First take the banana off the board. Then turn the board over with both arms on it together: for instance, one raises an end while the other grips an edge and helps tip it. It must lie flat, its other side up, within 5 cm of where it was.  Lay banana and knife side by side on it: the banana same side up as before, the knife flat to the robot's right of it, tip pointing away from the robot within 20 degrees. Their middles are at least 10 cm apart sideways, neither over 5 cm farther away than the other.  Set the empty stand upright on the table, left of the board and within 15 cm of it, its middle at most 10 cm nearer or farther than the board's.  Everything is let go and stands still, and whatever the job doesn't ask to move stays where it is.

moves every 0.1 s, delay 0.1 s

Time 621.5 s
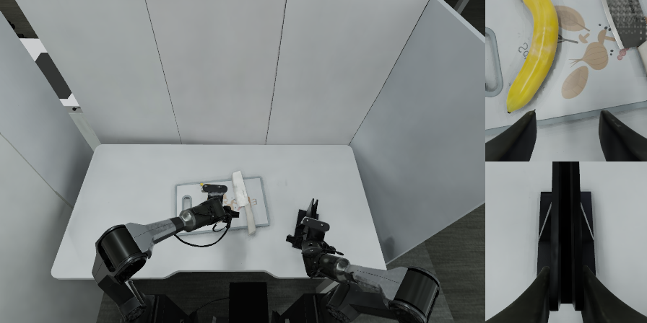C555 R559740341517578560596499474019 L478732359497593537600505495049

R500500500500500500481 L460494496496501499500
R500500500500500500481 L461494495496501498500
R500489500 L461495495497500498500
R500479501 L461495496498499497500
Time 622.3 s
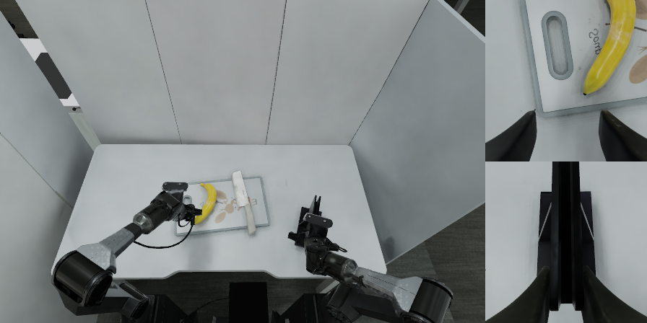C555 R560731341518579559596498473020 L449728356501595531600499499049

R480468502501495502490 L461495497501495497500
R469477504501491502490 L461496497502494497500
R460485505501489503490 L461496497503493497500
R455490506501488503490 L461496497503493497500
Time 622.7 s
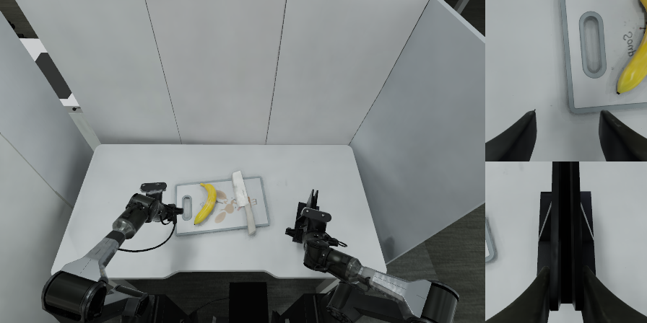C555 R555722341515578560597498478020 L435726354502595532600496507049

R452493506501488502490 L461495498503492498500
R450493506501487503490 L461495498503492498500
R448492506502487504490 L461496498504491499500
R448491507503486504490 L461496498504491499500
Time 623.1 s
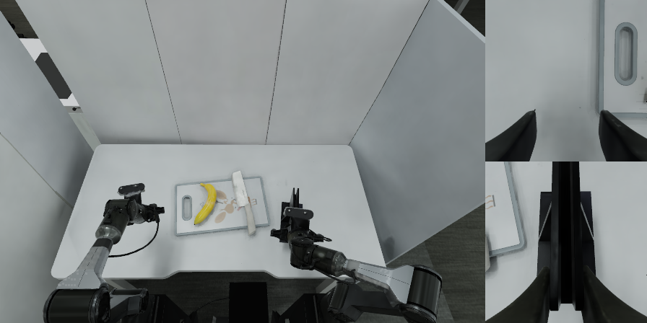C555 R542723342510579560599495490020 L421725353500593536598493517049

R448491507503486504490 L461496499504491499500
R447491508502486504490 L460495499504492500500
R447491507502486504490 L460495499505492501500
R447491507502486504490 L459494499505493501500
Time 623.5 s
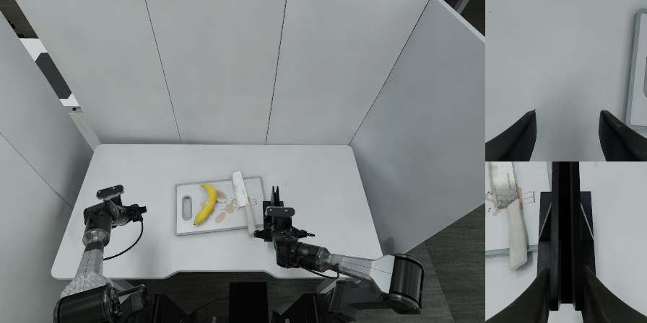C555 R528723343502579561600496502020 L407724352497592539596491528049

R447490506502485504490 L459494500505493501500
R447490506502485503490 L459494500505493502500
R447489505503485503490 L458494502504494502500
R446489505502485504490 L457493502504495502500
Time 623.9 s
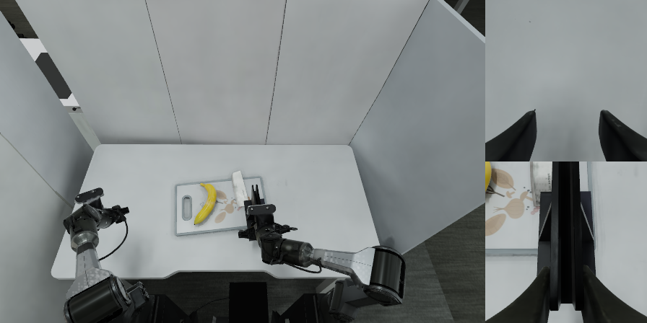C555 R515723345494579560599496515020 L393722350492590543593491536049

R447489505502485504490 L456493502504496503500
R446489504502485504490 L456494502504496503500
R446489503502485504490 L456494502504497504500
R446489502501485504490 L456494502505497504500
